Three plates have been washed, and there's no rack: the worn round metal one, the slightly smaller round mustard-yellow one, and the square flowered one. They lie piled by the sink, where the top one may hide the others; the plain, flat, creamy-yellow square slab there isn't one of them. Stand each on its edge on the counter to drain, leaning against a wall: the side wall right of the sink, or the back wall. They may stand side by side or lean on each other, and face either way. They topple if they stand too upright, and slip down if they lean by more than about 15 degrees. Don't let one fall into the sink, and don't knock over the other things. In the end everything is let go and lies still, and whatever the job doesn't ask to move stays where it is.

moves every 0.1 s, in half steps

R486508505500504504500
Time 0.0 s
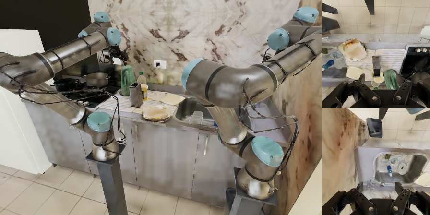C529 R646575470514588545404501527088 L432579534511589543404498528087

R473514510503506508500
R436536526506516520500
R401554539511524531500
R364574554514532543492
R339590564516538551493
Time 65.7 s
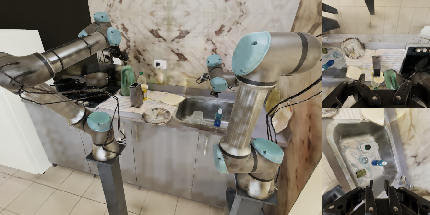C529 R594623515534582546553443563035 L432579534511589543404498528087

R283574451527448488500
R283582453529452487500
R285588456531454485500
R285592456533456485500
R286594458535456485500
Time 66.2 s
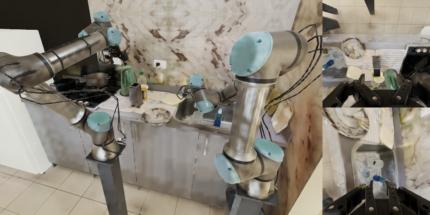C529 R558636508524570567530429564035 L432579534511589543404498528087

R286596458535456485500
R286598458537456485500
R286598458537456485500
R294602462537460487500
R300604467537462489500
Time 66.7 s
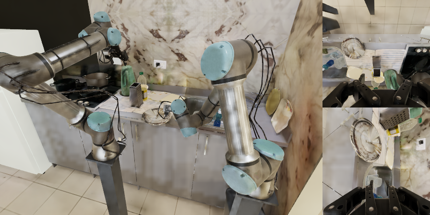C529 R526650503511554583510416553035 L432579534511589543404498528087

R317612474537466491500
R330618481538468493500
R348620487536474495500
R365620492536476497500
R395602495528482500500
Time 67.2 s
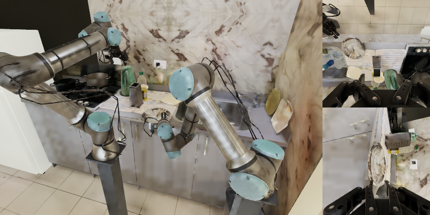C529 R503665501500538592500408538035 L432579534511589543404498528087

R419582497522486500500
R450556498514492499500
R470536499508496499500
R484520499
R492512501
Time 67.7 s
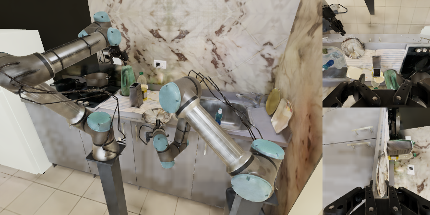C529 R493674501495530595498404530035 L432579534511589543404498528087

R496508500
R498506500
R498504500
hold
hold
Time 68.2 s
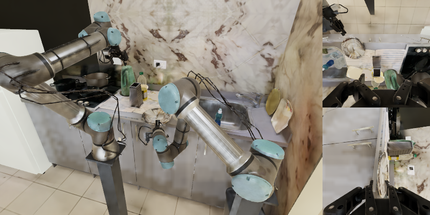C529 R493675501495529595498404529035 L432579534511589543404498528087

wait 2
R501502506502500500500
R499506514
R499514532508500501500
R498522548510500501500
R497524558510500501500
R498524564508500501500
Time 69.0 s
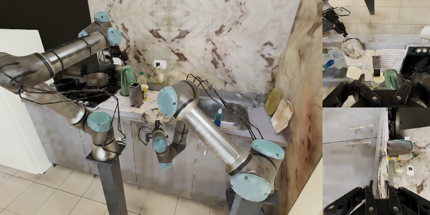C529 R492677505495526596498403526035 L432579534511589543404498528087

R497520562
R497516558
R498512546
R499508536
R500506524500500500465
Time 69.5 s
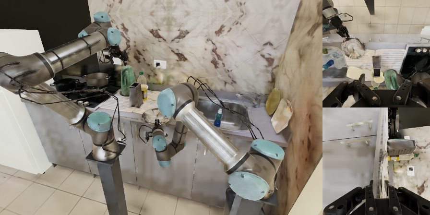C529 R491680513494524597499403524035 L432579534511589543404498528087

R501504516500500500465
R503502510500500500465
R503502506
R502500504500500500473
R502502502500500500488
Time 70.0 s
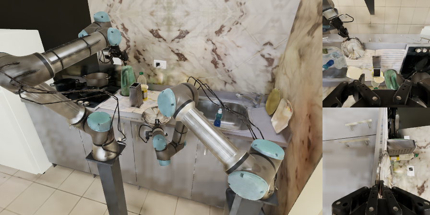C529 R491680514494524597499403524009 L432579534511589543404498528087

R502504502500500498492
R502504502500500498492
R502504502500500498492
R502504500
R502504500
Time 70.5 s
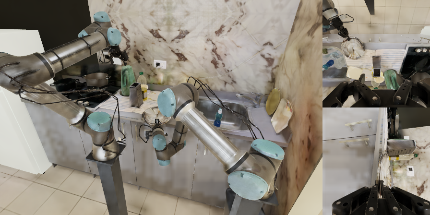C529 R491679515494523597499403523008 L432579534511589543404498528087

R502504500
R502504500
R502504500
R502506500
R502506500
R502504500
R502504500
R502506500
R502506500
R502506500
R502506500
R502506500
R502506500
R502506500
R502506500
R502500500496500500493
R502494500494500499493
R502480500484500499493
R502464502478500498493
R502440502466500497493
R502420504458500498494
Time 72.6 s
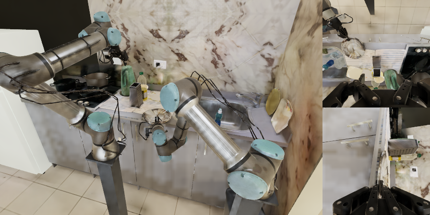C529 R491676515494532594497405532006 L432579534511589543404498528087

R505398506449500496495
R507382507442500497495
R517372511437496495496
R525362514435492496496
R542356520433486494496
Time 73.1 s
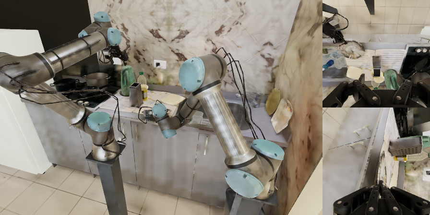C529 R492659517494559581494419559004 L432579534511589543404498528087

R554354525433482494496
R569350530435476492496
R577348535437474491496
R579356535441472491496
R579364535447472491496
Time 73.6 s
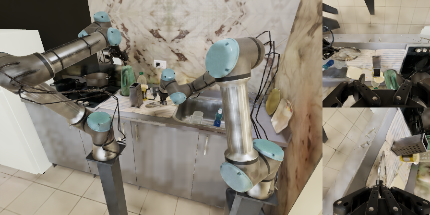C529 R501639522490583555482444581004 L432579534511589543404498528087

R567388528457478494496
R554410521467482495496
R535440515480488498496
R523462508488494499496
R512476505494496499496
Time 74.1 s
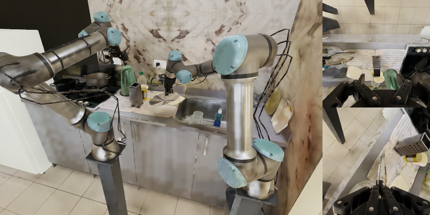C529 R509627525488591539473459587004 L432579534511589543404498528087

R506486503
R502490502
R502492502
R500492502
R500494500
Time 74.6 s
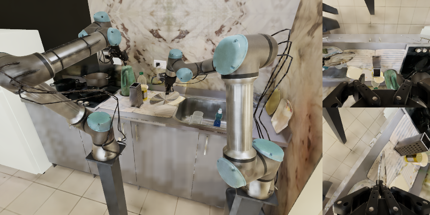C529 R509626526488592538472460587004 L432579534511589543404498528087

hold
hold
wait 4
R512500499498498500496
R522500498496496498496
R556492493492490495496
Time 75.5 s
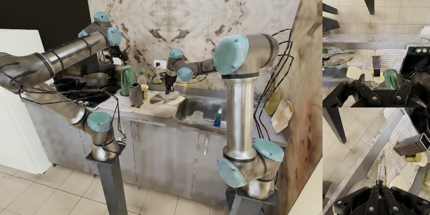C529 R510625526488591539472460587004 L432579534511589543404498528087

R587488490485486491496
R631480485479476486496
R667474481472470482496
R697468477466464479496
R715464475464462477496
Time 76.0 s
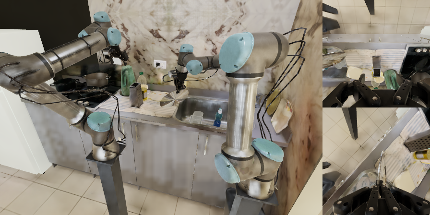C529 R530622524491596526458473587004 L432579534511589543404498528087

R725460474462460477496
R728460472462460477496
R732462472462460477496
R734466470464460477496
R734472468468460479497
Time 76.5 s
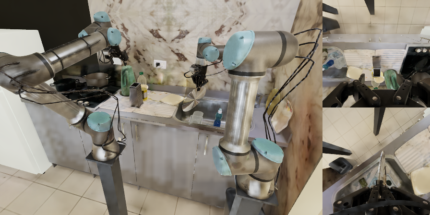C529 R565617520500600506439495579004 L432579534511589543404498528087

R734476468470460481496
R734484466472462480496
R734490466474464482497
R736496463478464482496
R736502461481466484496
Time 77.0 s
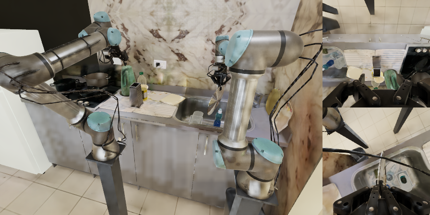C529 R600615515511599494425512565004 L432579534511589543404498528087

R735510459485466485496
R735518457487468487497
R733522458489468487496
R733526456491468489497
R733528456493468489497
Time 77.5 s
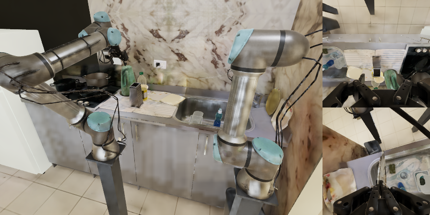C529 R635618510519598490416522550004 L432579534511589543404498528087

R733530456493468489496
R731530456493470489496
R729530456493470489496
R707530460493474491496
R686526464493476491496
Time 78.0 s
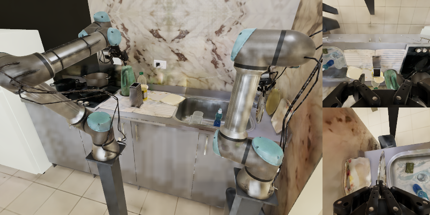C529 R669622504527596491411528536004 L432579534511589543404498528087

R644522471495482492496
R608516477495486494496
R569512484498490496496
R541508490498494498496
R522506494
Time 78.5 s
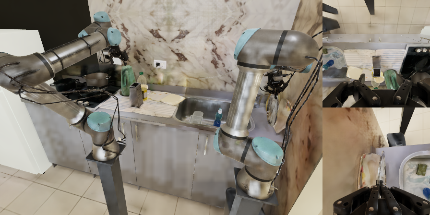C529 R684623501530595491410532529004 L432579534511589543404498528087

R512506497
R506504497
R504504498
R502504498
hold
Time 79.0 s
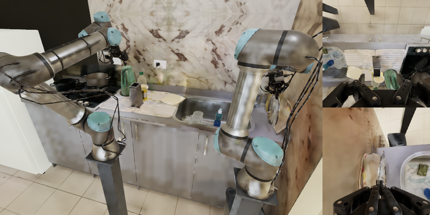C529 R685624500530595491410532528004 L432579534511589543404498528087

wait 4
R506504499
R510508497
R526518494
R537528489
R539534489
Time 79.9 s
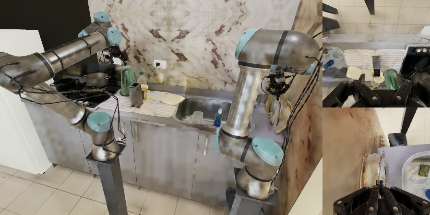C529 R688626499530595491410532528004 L432579534511589543404498528087

R535536491
R526534494
R518530494
R512524497
R508518497
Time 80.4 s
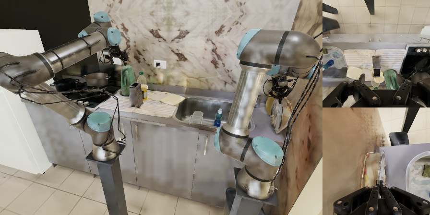C529 R692631498530595491410532529004 L432579534511589543404498528087

R504512500
R502508500
R500508498
R500508498
R500508498
R498508498
R498508498
R498508498
R498508498
R498508498
R498508498
R498508498
R498508498
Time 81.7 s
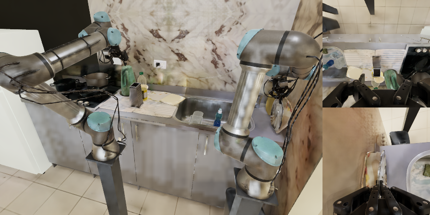C529 R692631499531595492410532529005 L432579534511589543404498528087

R498508498498500502522
R498508496498500502522
R498508496498500502522
R498508496498500502522
R498504498500500502518
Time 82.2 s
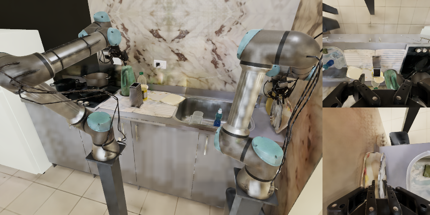C529 R692632498530595491410532528025 L432579534511589543404498528087

hold
hold
hold
hold
hold
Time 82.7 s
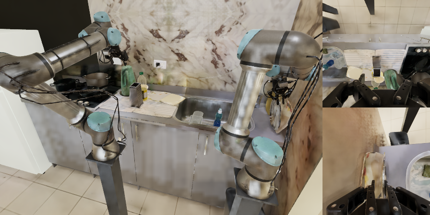C529 R692632498530595491409531529026 L432579534511589543404498528087

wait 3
R504500500498500498500
R506500499498500496500
R512496497497500492500
R518494496497500488500
R524490496495500484500
R526490494494500482500
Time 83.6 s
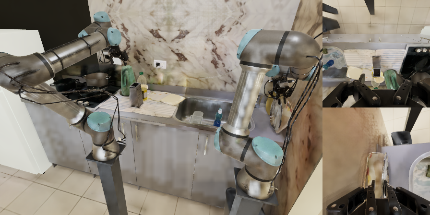C529 R694631497534593490411536528026 L432579534511589543404498528087

R524484494495500486500
R522480496497500488500
R516468497497500492500
R512456499
R494438505500500498506
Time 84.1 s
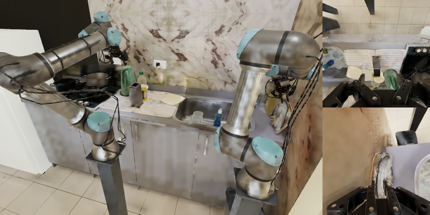C529 R697627496539591488413541528026 L432579534511589543404498528087

R477426510500500498506
R442416521500500500522
R410412530500500500522
R391412536500500500533
R381414536500500500529
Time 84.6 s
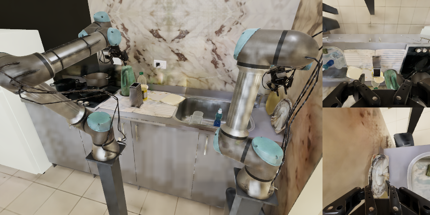C529 R688615499539591488413541528044 L432579534511589543404498528087

R396428531500500500527
R416444525500500500518
R445462517500500500512
R467476511
R483486508
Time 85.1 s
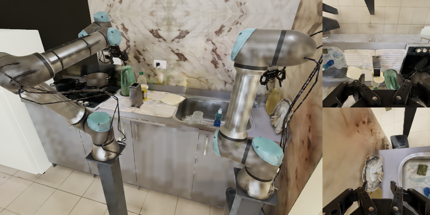C529 R677608503539591488413541528066 L432579534511589543404498528087

R490492505
R496496502
R498498502
hold
hold
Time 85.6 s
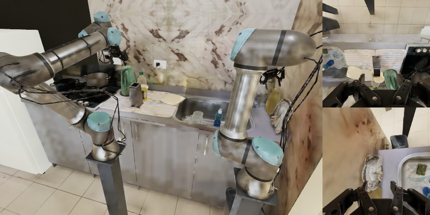C529 R676607503539591488413541528066 L432579534511589543404498528087

hold
hold
hold
hold
hold
